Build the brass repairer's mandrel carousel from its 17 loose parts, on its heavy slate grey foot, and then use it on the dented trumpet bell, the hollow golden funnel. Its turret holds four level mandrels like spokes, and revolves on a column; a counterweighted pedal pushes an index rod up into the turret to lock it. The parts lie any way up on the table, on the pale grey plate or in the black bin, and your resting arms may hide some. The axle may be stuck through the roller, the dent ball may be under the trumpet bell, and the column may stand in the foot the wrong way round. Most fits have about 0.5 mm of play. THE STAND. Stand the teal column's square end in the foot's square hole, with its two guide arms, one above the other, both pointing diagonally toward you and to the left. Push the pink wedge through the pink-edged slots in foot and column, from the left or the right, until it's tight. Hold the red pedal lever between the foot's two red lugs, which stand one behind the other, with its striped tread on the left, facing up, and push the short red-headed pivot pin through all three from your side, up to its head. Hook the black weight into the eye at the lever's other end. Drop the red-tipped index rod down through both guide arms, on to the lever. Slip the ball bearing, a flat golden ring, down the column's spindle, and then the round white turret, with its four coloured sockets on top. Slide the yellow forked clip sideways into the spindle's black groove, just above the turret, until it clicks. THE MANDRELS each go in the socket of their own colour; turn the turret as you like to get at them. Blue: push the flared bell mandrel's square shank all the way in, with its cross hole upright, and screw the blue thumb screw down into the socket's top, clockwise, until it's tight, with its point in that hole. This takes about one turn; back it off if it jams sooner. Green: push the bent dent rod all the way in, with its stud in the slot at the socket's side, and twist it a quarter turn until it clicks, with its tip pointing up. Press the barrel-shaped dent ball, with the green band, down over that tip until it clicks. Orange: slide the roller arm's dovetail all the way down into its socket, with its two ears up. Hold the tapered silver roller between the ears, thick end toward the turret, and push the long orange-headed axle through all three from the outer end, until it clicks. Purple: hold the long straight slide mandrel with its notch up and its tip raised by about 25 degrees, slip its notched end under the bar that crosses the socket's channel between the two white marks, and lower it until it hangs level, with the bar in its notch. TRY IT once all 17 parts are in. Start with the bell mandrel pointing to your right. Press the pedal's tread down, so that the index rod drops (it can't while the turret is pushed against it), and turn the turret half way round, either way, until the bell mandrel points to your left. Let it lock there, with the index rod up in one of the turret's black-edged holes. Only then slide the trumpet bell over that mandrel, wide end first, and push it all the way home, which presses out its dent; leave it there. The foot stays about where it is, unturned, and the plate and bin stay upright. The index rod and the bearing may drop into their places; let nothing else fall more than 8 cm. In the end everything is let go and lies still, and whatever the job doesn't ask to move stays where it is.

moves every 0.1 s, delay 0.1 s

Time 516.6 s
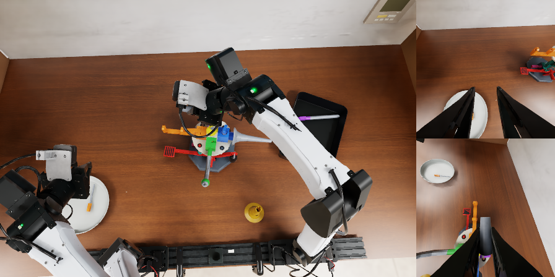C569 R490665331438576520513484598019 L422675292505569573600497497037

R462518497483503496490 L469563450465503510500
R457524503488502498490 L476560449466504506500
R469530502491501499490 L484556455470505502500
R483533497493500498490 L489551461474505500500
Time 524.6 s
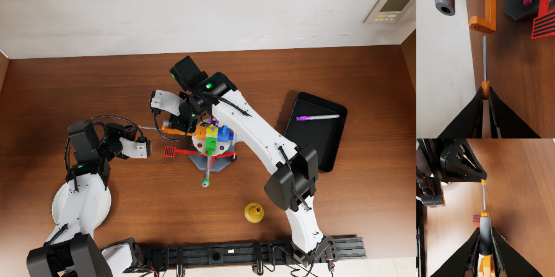C569 R477683329445584502515507599019 L446692329536555575495582442010

L497485504505497503491
L497485504505498502491
L497485504505498502491
L498487504504498502491
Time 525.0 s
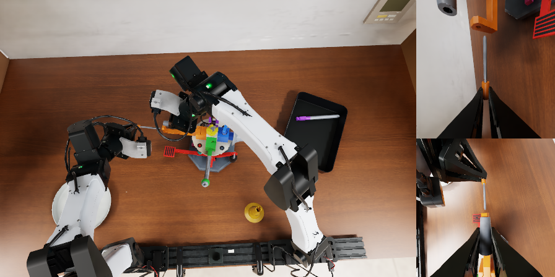C569 R477683329445584502515507599019 L446691330535555576495582443010

L498491503502498501491
L498494503
L498496503
L499496502
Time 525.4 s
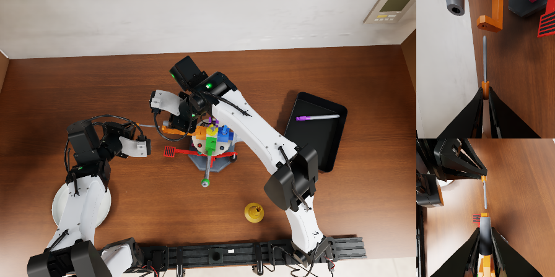C569 R477683329445584502515507599019 L445690330533554578495583445010

L500496502
L500496502
L500496502
L500496502
L500496502
L500498501
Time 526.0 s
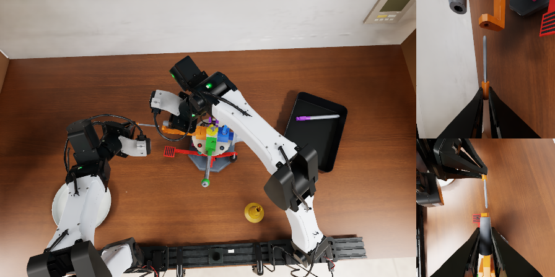C569 R477683329445584502515507599019 L445689330533553578495583445010

hold
hold
hold
R502501500500500502490
R503502501499499503490
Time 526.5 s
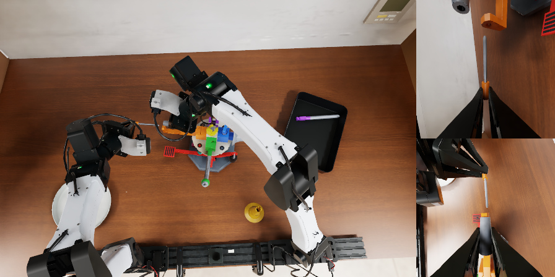C569 R476683329445584503515507599019 L445689331533553578495584445010

R505503499
R506503496
R505503496
R506503496
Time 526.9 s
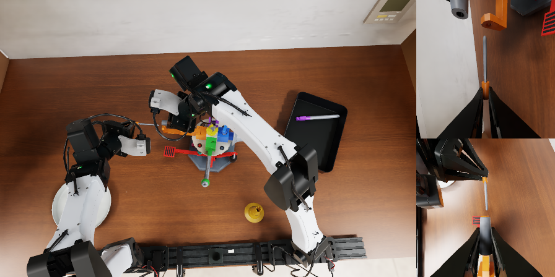C569 R475683329443582502514507599019 L445689331533553578495584445010

R506502497
R506502497
R505498498
R504496500
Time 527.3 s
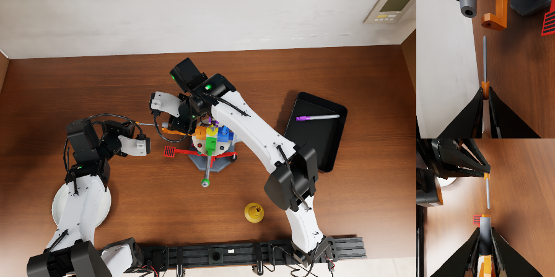C569 R476685328444583500513509599019 L445689331533553578495584445010

R503493501
R502493500
R501493500
R500494500
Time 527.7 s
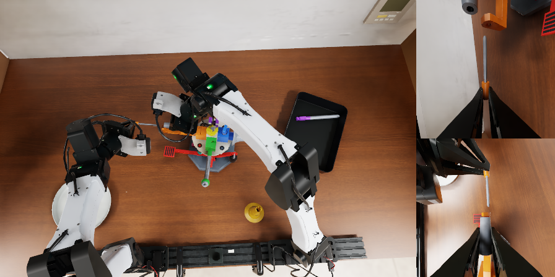C569 R477685328444583500514509599019 L445689331533553578495584445010

R500497500
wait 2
R499501499
R498502498501499499490
R499503498
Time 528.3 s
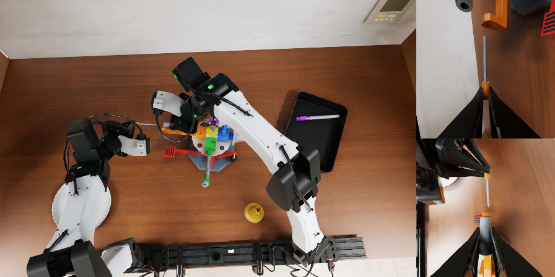C569 R477684328443582501513509599019 L445689331533553578495584445010

R499504498
R499505498
R499505498
R499506498
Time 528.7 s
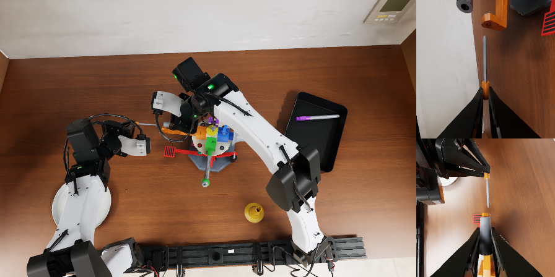C569 R477684329443582501513508599019 L445689331533553578495584445010

R499505498
R499506498
R499505498
R499504498
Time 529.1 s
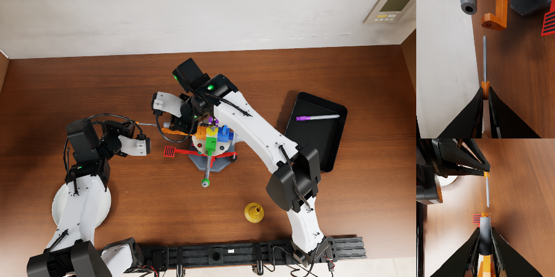C569 R477685329443582501513508599019 L445689331533553578495584445010

R499503497
R499503498
R499503498
R500502499
